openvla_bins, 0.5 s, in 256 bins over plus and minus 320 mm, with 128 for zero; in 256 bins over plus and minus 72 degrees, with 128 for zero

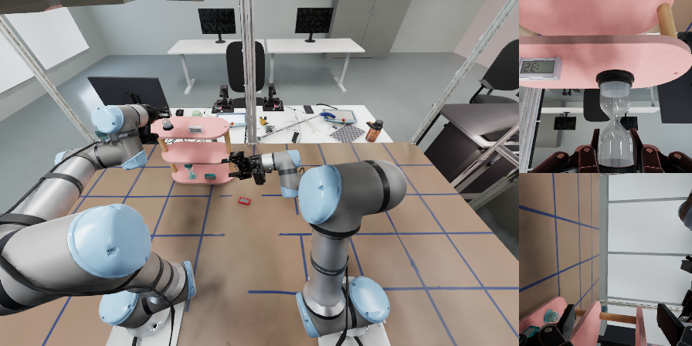R -151 -18 855, -98 15 15, -21 -66 -72, 88. L -416 -256 844, 5 -32 95, -100 -4 4, 36. Camera 917, 0 -68 -73

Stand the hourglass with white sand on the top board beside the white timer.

128 128 128 128 128 128 255 128 123 136 128 128 128 0
